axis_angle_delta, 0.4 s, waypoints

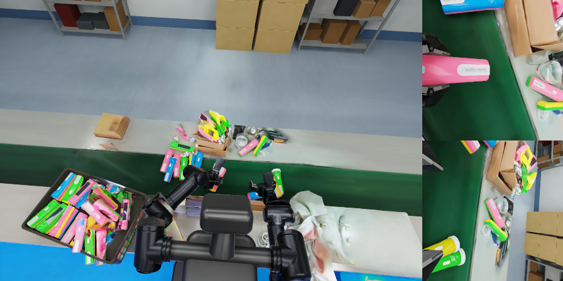R 464 -224 171, 81 12 -58, 16 -99 2, 107. L 491 18 96, 45 -20 -87, -39 -92 1, 43. Camera -122 34 1388, 57 3 -82, 8 -100 2

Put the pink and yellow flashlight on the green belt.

left position: 1.5 -0.9 -5.6; rotation: 0.67 -0.23 -0.70 0.8; gripper: 0.0
